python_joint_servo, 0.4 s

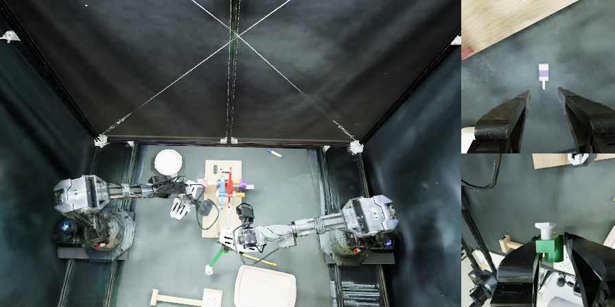R joints 7 5 13 -6 44 109, -59 5 158, 0 46 -89, -14 -88 -45, 20. L joints 19 4 31 1 55 40, 113 171 60, 0 1 -100, -92 39 0, 31. Camera -218 11 1249, 43 -1 -90, 2 -100 2
right.servo_j([0.131, 0.096, 0.219, -0.097, 0.766, 1.910])
right.gripper.move(0.020)
left.servo_j([0.326, 0.071, 0.536, 0.021, 0.966, 0.702])
left.gripper.move(0.031)

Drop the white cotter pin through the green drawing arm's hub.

right.gripper.move(0.000)
left.servo_j([0.315, 0.076, 0.525, 0.019, 0.970, 0.696])
left.gripper.move(0.032)
